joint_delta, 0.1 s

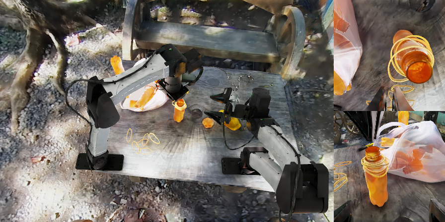R joints 3 51 16 5 -63 -26, 210 -148 163, 34 91 -22, 94 -35 -2, 76. L joints -54 114 114 -87 -3 -6, 231 5 182, 7 -1 -100, -74 -68 -4, 10. Camera -189 11 878, 46 2 -89, 3 -100 -1

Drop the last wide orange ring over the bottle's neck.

R500500500500500500499 L505445492460504505499
